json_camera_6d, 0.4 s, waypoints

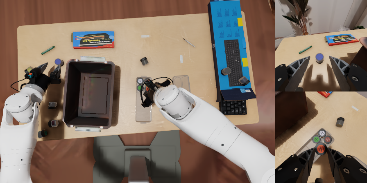R 55 -5 795, -26 -19 95, 72 -69 7, 31. L -393 -120 806, 12 -74 66, 99 15 0, 53. Camera 875, 1 -9 -100
{"right": {"position": [0.055, -0.005, 0.795], "rotation": [-0.640, -0.700, -0.318, 0.721, -0.690, 0.065], "gripper": 0.031}, "left": {"position": [-0.393, -0.120, 0.806], "rotation": [0.099, -0.654, -0.750, 0.988, 0.152, -0.002], "gripper": 0.053}}

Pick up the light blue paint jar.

{"right": {"position": [0.055, -0.005, 0.817], "rotation": [-0.640, -0.700, -0.317, 0.722, -0.689, 0.067], "gripper": 0.000}, "left": {"position": [-0.394, -0.130, 0.828], "rotation": [0.100, -0.654, -0.750, 0.988, 0.153, -0.001], "gripper": 0.054}}
